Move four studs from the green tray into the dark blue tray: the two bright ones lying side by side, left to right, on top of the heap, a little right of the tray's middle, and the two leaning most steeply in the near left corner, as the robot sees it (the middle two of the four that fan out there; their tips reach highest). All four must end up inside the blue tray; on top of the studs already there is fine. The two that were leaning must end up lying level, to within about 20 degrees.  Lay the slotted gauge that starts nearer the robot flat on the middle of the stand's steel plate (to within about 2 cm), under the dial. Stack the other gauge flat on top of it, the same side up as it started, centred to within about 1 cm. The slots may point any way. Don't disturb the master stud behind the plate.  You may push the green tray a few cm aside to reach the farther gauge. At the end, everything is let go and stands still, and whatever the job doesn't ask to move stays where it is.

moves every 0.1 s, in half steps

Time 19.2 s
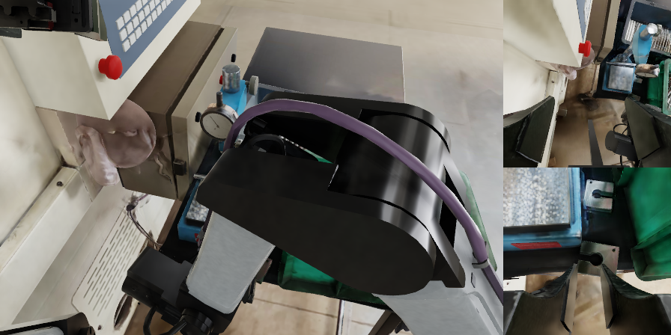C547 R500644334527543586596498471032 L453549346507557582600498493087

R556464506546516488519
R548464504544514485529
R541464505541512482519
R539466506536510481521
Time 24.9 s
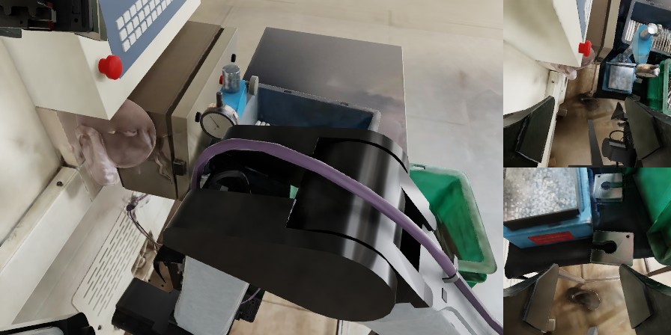C547 R496646331525535590594512469074 L453549346507557582600498493087

R608436532532514449500
R590440531529514459500
R575444527527512465500
R547458517521510475500
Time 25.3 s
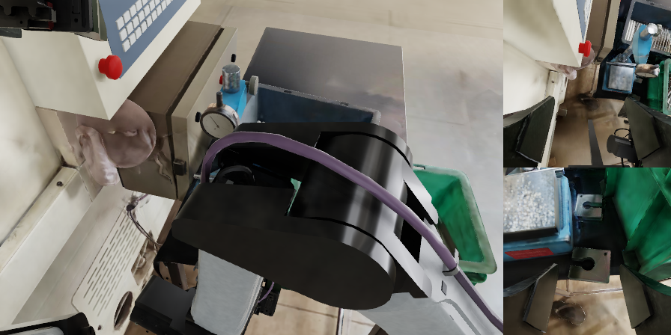C547 R503644333530528591595505468074 L453549346507557582600498493087

R531474512513508480500
R530474510511508482500
R536476511513508480500
R548478507511508477500
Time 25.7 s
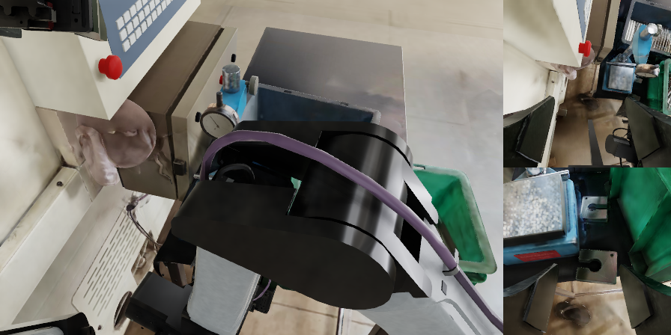C547 R501644334529528591594508467074 L453549346507557582600498493087

R549480506511508474500
R549480506511508474500
R549480506511508474500
R549478506511508474500
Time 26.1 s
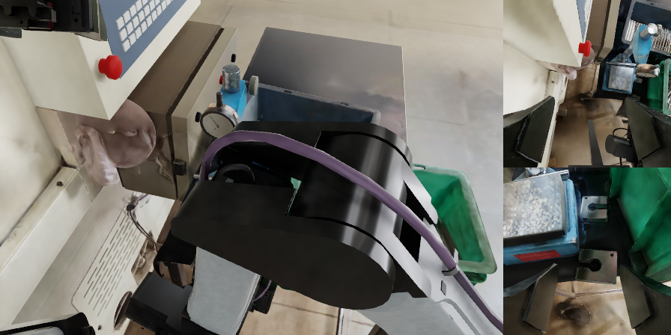C547 R501644334529528591594508467074 L453549346507557582600498493087

R549478506511508474500
R548478507511508474500
R548478507510508473500
R548478507510508473500
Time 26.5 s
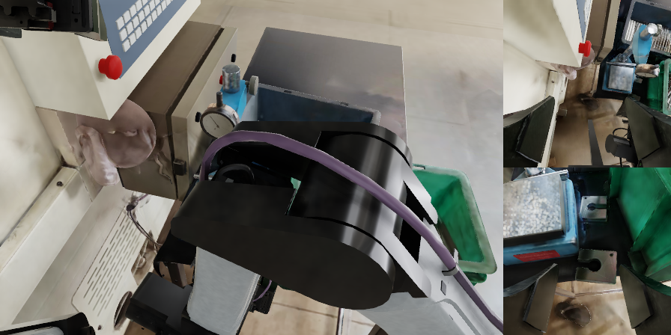C547 R501644334530528591594508467074 L453549346507557582600498493087

R548478507511508474500
R548478507511506474500
R500500500500500500500
hold
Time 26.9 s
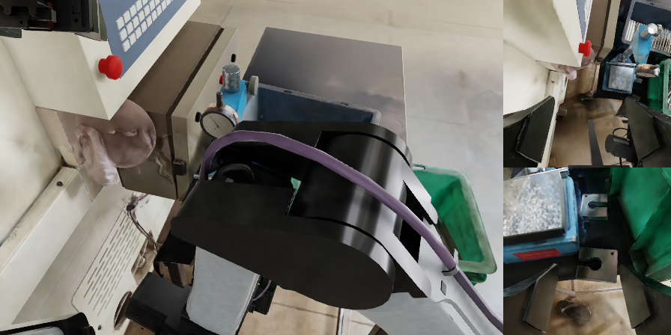C547 R500645334528530591594509468074 L453549346507557582600498493087

R506496501
R518488507507504492500
R527484510509506488500
R528482511510506487500
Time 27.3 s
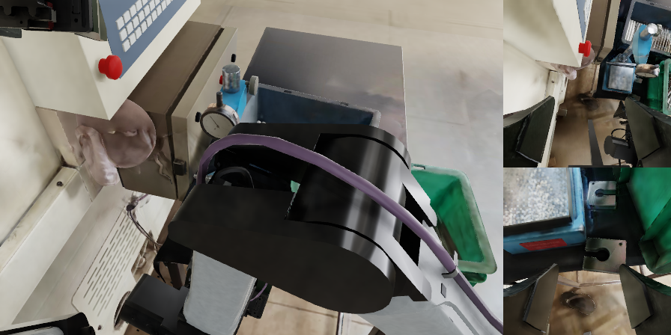C547 R498646333526535590594511469074 L453549346507557582600498493087

R528482511512506486500
R530480513512506486500
R531480512512506486500
R531480512512506486500
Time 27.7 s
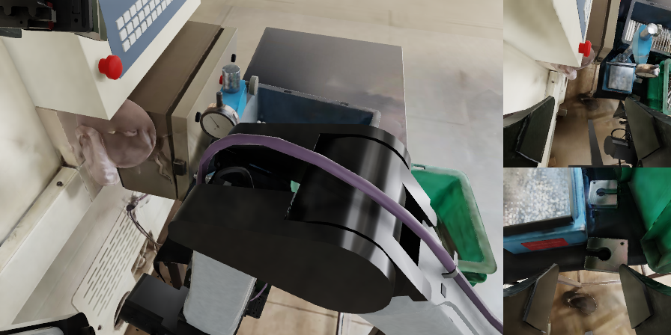C547 R497646333525535590594512469074 L453549346507557582600498493087

R533480511513506483500
R533480511513506483500
R536480511513506483500
R536480511513506483500
R536482511513506483500
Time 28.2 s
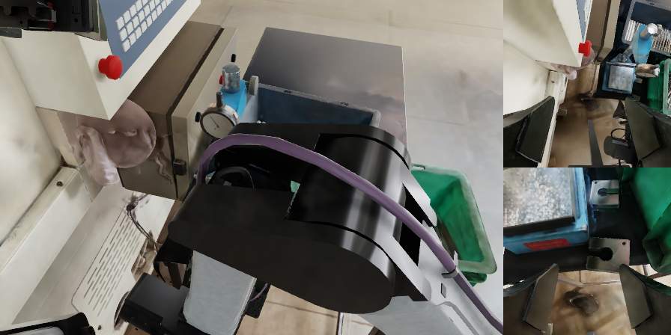C547 R497646333525535591594514469074 L453549346507557582600498493087

R537482510511508482500
R537482510511508482500
R537482510511506482500
R540482507510506480500
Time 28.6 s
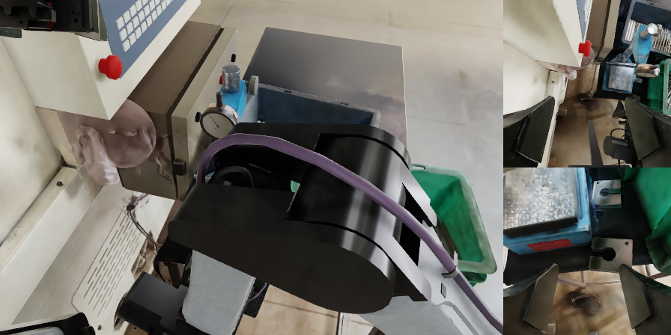C547 R496646333524535591594515469074 L453549346507557582600498493087

R542482509510506480500
R543484508511506477500
R543484508511506477500
R543484508509506478500
R543484508509506478500
R543484508509506478500
R543482508511506477500
R543482508511506477500
R540482507510506480500
R540482507510506480500
R540482507510506480500
R540482507510506480500
R540482507510506480500
R539482506510506480500
R534484505510504483500
R524486505508504487500
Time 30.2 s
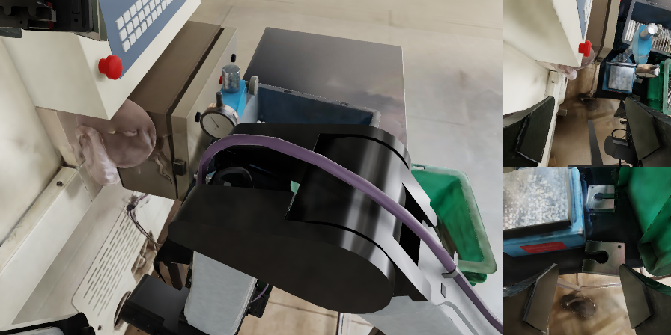C547 R498645333526532591594511469074 L453549346507557582600498493087

R519488506507504490500
R515488506507504492500
R513488508507504492500
R512488506508504494500
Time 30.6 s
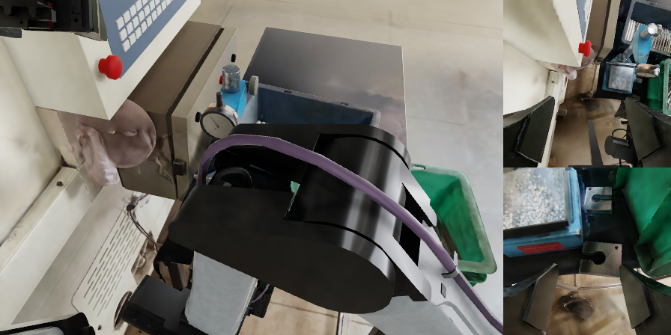C547 R499645333527532591594510469074 L453549346507557582600498493087

R512488506508504494500
R510488507506504495500
R510490507506504495500
R510490507506504495500
